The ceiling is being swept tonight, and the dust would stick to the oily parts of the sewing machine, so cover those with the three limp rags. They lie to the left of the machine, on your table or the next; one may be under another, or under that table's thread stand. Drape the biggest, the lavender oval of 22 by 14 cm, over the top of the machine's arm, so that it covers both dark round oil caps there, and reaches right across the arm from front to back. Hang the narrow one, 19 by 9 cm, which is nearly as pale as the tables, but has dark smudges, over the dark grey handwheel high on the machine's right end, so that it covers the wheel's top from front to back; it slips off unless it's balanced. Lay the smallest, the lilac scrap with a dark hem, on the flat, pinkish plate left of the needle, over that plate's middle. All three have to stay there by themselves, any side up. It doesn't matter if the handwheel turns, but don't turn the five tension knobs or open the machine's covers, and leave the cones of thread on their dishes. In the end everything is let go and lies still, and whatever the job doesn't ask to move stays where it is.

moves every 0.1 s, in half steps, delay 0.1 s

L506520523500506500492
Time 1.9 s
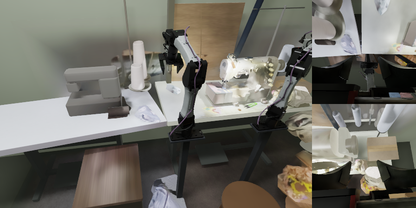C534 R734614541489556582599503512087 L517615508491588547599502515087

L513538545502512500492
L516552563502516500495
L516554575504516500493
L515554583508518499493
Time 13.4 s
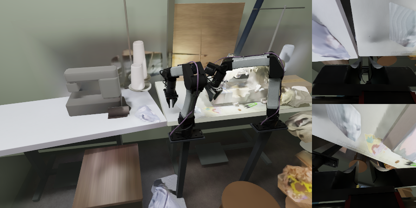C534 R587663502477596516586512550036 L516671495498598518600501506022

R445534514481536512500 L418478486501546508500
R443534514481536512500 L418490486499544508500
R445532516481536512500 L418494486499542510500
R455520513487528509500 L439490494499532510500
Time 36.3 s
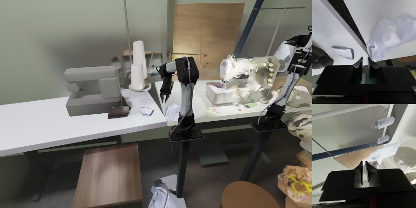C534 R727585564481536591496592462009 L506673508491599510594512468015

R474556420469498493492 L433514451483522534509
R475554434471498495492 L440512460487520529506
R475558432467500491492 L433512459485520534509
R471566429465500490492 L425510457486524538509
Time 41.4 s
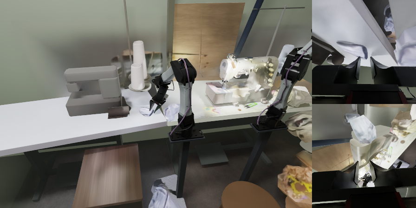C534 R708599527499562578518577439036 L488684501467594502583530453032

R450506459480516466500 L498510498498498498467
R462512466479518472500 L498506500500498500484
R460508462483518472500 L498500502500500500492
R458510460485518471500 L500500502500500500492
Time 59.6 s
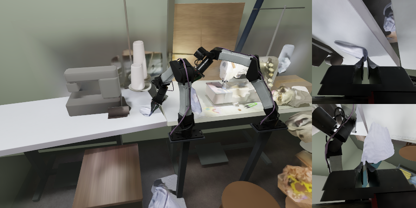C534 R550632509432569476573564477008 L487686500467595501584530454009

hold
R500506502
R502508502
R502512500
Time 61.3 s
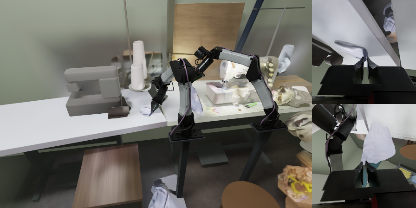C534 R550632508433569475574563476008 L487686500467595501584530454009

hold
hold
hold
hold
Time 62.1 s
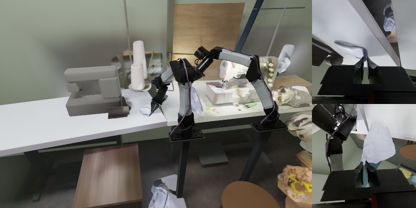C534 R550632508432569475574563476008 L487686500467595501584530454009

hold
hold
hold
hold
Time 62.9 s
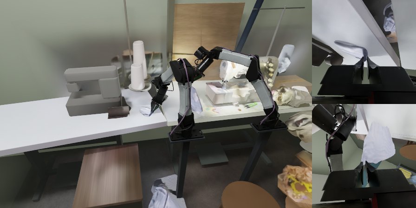C534 R550632509433570475574563476008 L487686500467595501584530454009

hold
hold
hold
hold
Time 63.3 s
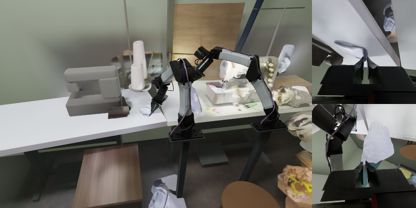C534 R550632509433570475574563476008 L487686500467595501584530454009

hold
hold
hold
hold
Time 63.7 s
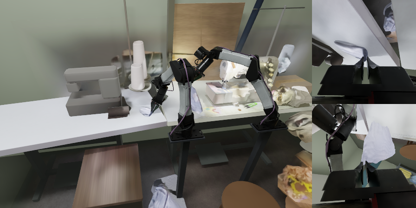C534 R550632509433570475574563476008 L487686500467595501584530454009

hold
hold
hold
hold
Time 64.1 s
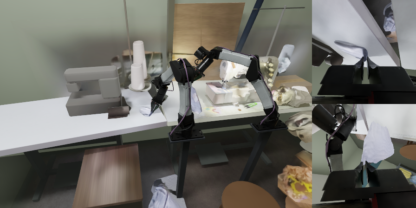C534 R550632509433570475574563476008 L487686500467595501584530454009

hold
hold
hold
hold
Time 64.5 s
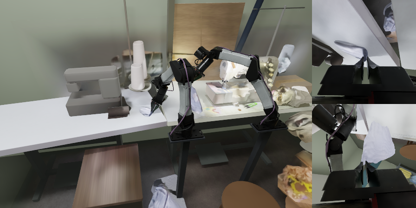C534 R550632509433570475574563476007 L487686500467595501584530454009

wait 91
R480502486517496504494
R461502470531494509494
R442502462544490514494
R428496449552486517494
R425478451559486524494
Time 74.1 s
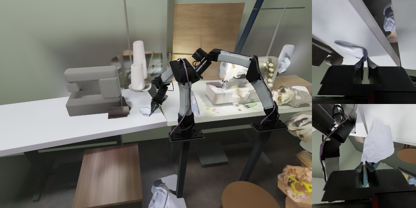C534 R544636503434572481575565487007 L487686500467595501584530454009

R426474463561488526494
R429474471563490528494
R429468473563490528494
R461476496560486520494
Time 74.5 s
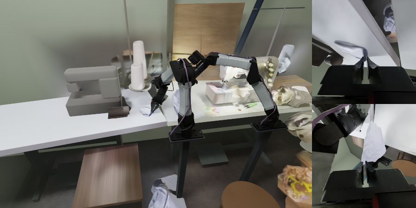C534 R534637495430571492570571510007 L487686500467595501584530454009

R494478519556482512494
R529490547549482503494
R554494561544482498494
R567490564538482494494
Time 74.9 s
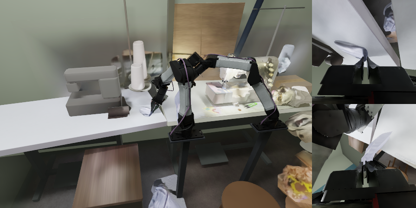C534 R535641496431573498569566530006 L487686500467595501584530454009

R573488561533482493494
R578492554531482491494
R579502544527482487494
R578514538524482483494
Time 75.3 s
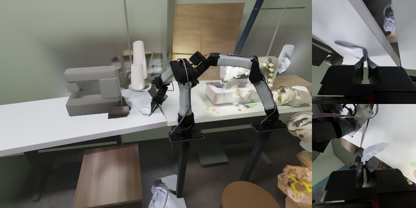C534 R545644506436577502570558542006 L487686500467595501584530454009

R576522538522484482495
R574526535518484482495
R574534535514486482495
R570538535512486483495
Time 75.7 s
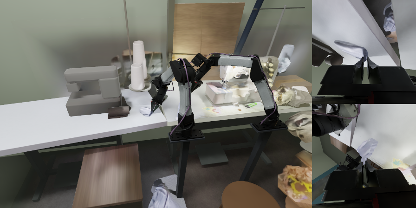C534 R554652512443582502572548550006 L487686500467594501584530454009

R566538532511488485495
R559542526509488485495
R555554523506488483495
R546550521506488483500
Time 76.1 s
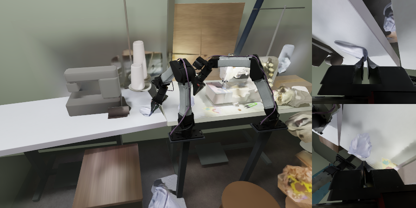C534 R562661517451587501574541554000 L487686500467594501584530454009

R540564520504490481500
R540582518502492480500
R540594514500492476500
R535598512500494476500
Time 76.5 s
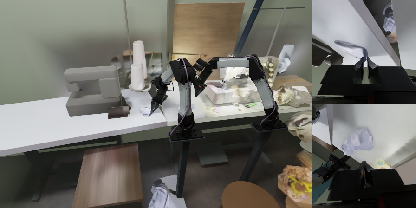C534 R566668519456590499574537556000 L487686500467594501584530454009

R526582513502496480500
R523568512502496484500
R519554510503498486500
R517550510503498488500
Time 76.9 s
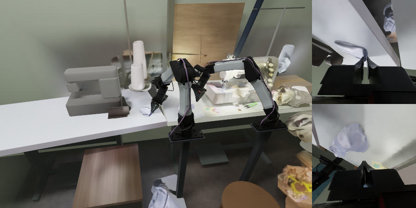C534 R568677520462593497576532557000 L487686500467594501584530454009

R515546509503500488500
R515544509503500490500
R513540509503500490500
R513538509503500490500
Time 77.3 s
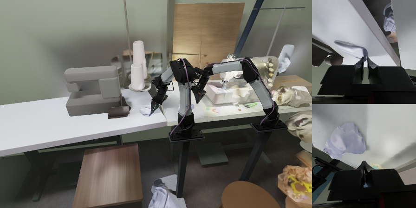C534 R569681520466594496577530557000 L487686500467594501584530454009

R513540509503500490500
R511536509503500492500
R509526509503500494500
R507520509504498496500
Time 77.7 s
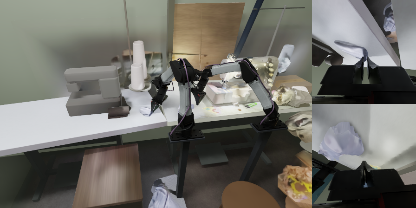C534 R570684520468595496578529556000 L487686500467594501584530454009

R507518509506498495500
R507518509504498496500
R507516509504500496500
R505514508
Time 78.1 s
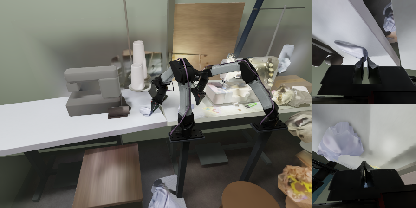C534 R570685520469595496578528556000 L487686500467594501584530454009

R505510506
R502504504
hold
hold
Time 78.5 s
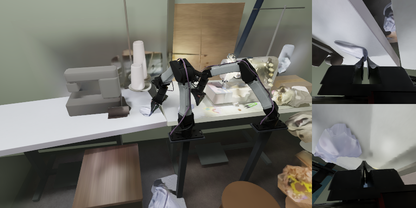C534 R571686522470595498578526557000 L487686500467594501584530454009

R502502498
R502502498
R502502498
R502502498
R502502498
R502502498
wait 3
R496484498500496500517
R492470501502494500517
R478468504502484500524
R465470508504476500512
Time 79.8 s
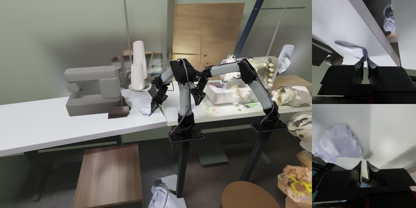C534 R569684523468595499577526559020 L487686500467594501584530454009

R462482502504468498518
R469492493501466494512
R478500484499468492513
R484502478497470492506
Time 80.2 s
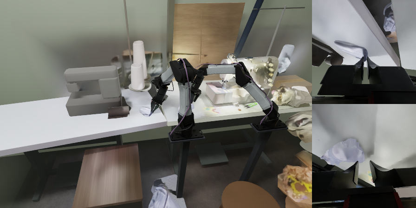C534 R561684529467594499568525569040 L487686500467594501584530454009

R495508472495478492500
R501510472495484494500
R503510472493490495500
R503508470493492495500
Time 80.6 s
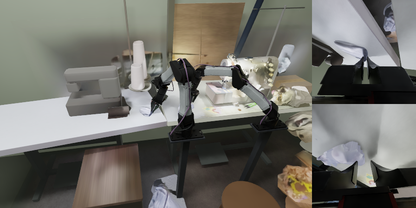C534 R560685529468595498564523573043 L487686500467594501584530454009

R501512470494492497500
R501518472494492497500
R501522472494494497500
R503524472493494495500
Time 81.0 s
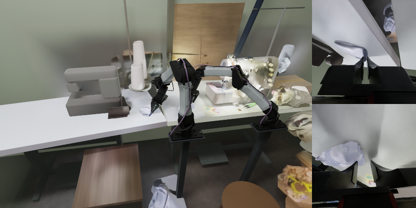C534 R561686528469595498564523573043 L487686501467594501584530454009

R503524472493494495460
R503524472493494495460
R510526477497496492474
R512524483497496490492
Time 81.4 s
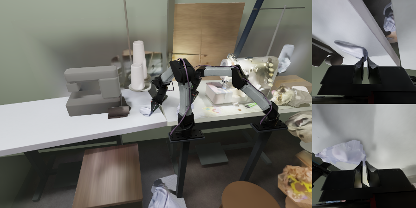C534 R560686527466594495562526574009 L487686500467594501584530454009

R510520483497496490492
R510520483497496490492
R510520483497496490492
R510520483497496490492
R509520485499496492492
R509520485499496492492
R509518487497498492492
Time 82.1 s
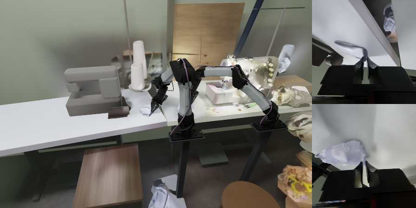C534 R559686527466594495562526574009 L487686500467594501584530454009

R509518487497498492492
R509518487497498492492
R509518487497498492492
R509518487497498492492
R509518487497498492492
R509518487497498492492
R509518487497498492492
R509518487497498492492
R501488474499498494492
R496458460500498496492
R493432450496504500492
R488406443490510505492
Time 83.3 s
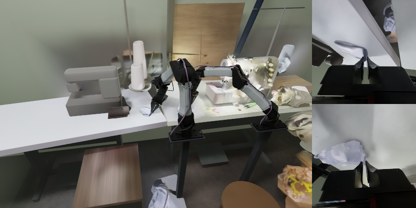C534 R559686524469595496561523576009 L487686501467594501584530454009

R487386451483524512492
R486364463480536520492
R481348474477546527492
R480354482483538530492
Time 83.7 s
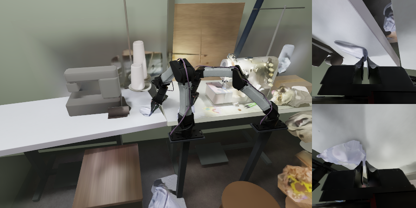C534 R559682518471595492569526567009 L487686501467594501584530454009

R478348480479538532492
R479352476477542532492
R479348474471546533492
R481342474469550535492
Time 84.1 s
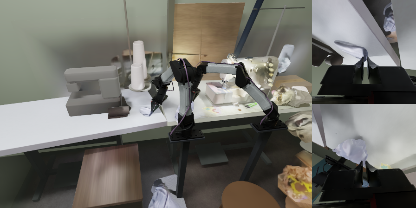C534 R558673514465593490578535552009 L487686501467594501584530454009

R480356484477538534492
R480354486477540534492
R479350488478544536492
R478342486476548539492
